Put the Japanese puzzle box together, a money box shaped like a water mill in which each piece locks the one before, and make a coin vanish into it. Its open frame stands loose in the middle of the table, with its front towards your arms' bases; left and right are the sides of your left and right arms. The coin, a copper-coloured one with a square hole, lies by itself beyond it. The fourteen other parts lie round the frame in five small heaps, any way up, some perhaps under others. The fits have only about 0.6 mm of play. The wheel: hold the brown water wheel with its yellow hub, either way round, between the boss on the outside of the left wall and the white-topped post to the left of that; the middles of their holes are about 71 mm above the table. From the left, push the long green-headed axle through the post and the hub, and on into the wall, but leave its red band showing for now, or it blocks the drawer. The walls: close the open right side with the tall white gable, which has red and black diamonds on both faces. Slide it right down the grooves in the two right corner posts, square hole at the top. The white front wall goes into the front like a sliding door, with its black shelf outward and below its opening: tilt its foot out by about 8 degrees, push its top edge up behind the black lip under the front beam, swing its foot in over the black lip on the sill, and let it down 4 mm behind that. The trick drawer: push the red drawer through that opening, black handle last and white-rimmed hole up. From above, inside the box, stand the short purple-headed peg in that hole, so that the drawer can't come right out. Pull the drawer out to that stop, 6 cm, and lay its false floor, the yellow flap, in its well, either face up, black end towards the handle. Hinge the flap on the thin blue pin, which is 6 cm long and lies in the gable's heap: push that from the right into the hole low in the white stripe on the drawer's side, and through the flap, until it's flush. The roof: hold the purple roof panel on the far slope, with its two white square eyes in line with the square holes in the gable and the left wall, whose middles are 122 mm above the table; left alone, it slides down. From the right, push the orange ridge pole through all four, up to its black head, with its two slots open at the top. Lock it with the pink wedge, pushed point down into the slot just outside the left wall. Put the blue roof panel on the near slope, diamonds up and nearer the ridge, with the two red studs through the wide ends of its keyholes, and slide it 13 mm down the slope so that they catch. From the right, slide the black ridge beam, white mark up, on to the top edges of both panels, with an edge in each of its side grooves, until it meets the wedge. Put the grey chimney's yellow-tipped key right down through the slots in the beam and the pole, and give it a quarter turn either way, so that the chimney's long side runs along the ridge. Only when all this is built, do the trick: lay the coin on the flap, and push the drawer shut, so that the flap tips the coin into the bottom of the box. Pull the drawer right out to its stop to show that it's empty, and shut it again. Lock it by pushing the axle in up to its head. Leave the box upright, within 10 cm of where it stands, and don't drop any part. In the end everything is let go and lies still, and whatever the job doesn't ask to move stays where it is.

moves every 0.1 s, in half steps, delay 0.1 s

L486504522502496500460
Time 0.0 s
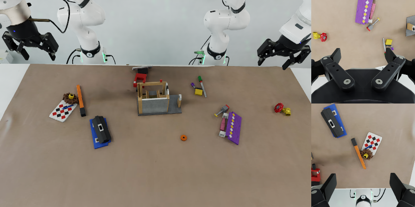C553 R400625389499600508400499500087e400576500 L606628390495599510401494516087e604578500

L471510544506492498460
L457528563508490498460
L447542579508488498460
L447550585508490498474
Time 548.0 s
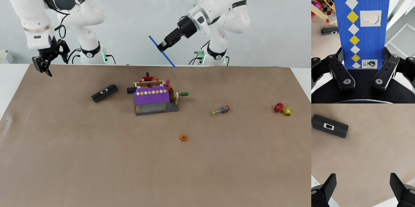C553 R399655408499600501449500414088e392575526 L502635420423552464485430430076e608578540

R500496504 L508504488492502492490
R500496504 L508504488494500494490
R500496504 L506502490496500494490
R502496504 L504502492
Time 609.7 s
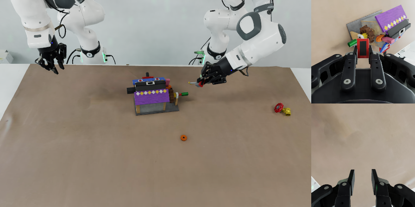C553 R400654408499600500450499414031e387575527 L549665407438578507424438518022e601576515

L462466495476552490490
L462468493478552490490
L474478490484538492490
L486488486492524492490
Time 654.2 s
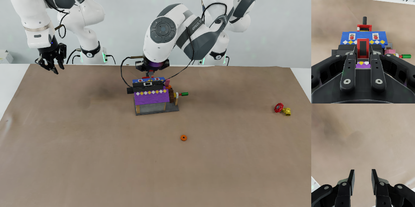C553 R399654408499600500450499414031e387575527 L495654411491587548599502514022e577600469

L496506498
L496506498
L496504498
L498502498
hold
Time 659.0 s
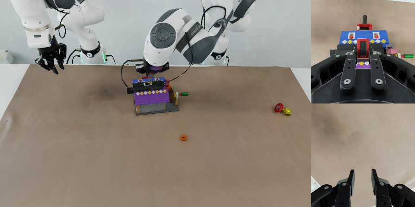C553 R399654408499600500450499414031e387575527 L495658411491587549599503513022e577600469

L498538500
L498544500
L500550500
L500552500
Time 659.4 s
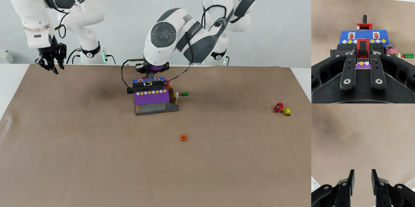C553 R399654408499600500450499414031e387575527 L495658411491587548599503513022e577599470

L500500500500500500490
hold
hold
hold
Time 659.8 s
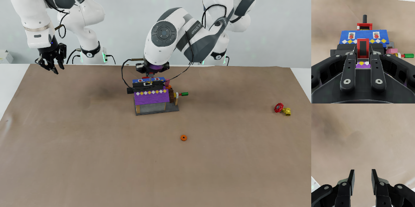C553 R399654408499600500450499414031e387575527 L495657411491588547599504513022e578599470

L500494500
L498488500
L498488500
L498482502
L498476502
L498476502
L496474502502498498490
L494472502
L494476502
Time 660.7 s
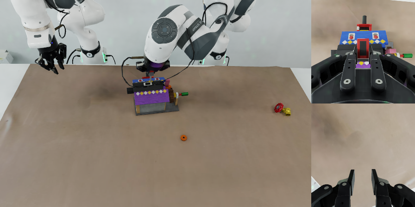C553 R399654408499600500450499414031e387575527 L496655412491588547599504513022e578598470

L492480500
L492486500
L492488500
L490490502
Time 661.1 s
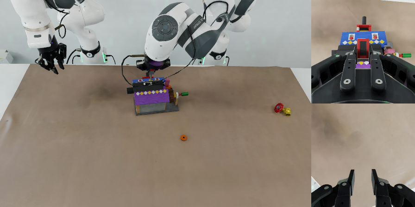C553 R399654408499600500450499414031e387575527 L496654411491588547599504512022e578598470

L490490502
L490492500
L490498498
L490504496
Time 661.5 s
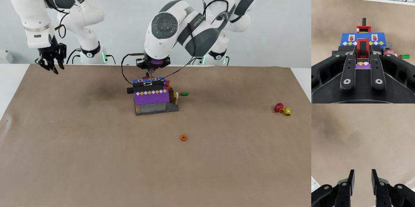C553 R399654408499600500450499414031e387575527 L496652412491588547599503514022e577599470

L494506496
L496506496
hold
hold
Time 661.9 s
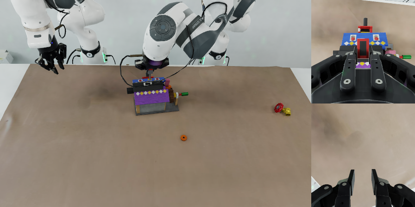C553 R399654408499600500450499414031e387575527 L495653411491587548599503514022e577600469

L502496500
L502496502
L502498502
hold
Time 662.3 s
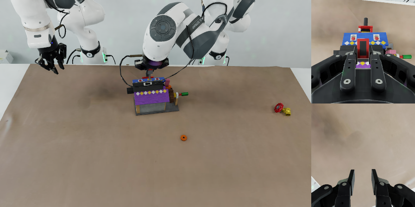C553 R399654408499600500450499414031e387575527 L494652412491587548599503514022e576600469

L504500502
L504500502
L504500502
L504500502
L504500502
L504500502
L504500502
L504500502
L504500502
L504500502
L504502502
L504502500
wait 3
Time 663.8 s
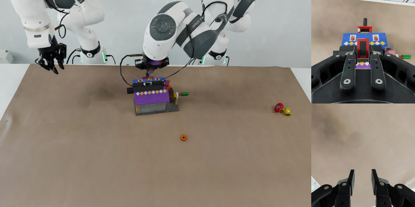C553 R399654408499600500450499414031e387575527 L495653412491587548599502514022e577600469

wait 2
L500506498
L504510500
L502510498
L502508498
hold
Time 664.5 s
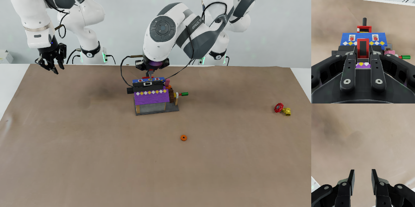C553 R399654408499600500450499414031e387575527 L495654412492587548599502514022e577600470

hold
hold
hold
L500504498
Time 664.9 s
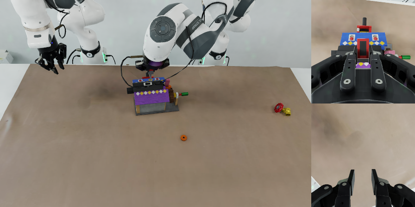C553 R399654408499600500450499414031e387575527 L495654412491587548599502515022e577599470

L500508498
L500508500
L500506500
hold
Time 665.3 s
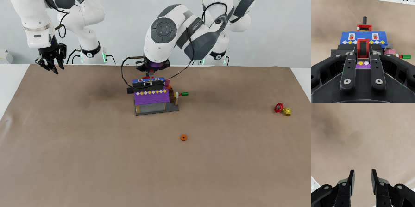C553 R399654408499600500450499414031e387575527 L496655411491587548599502515022e577599470

hold
L498502500
L498504502
L498506502
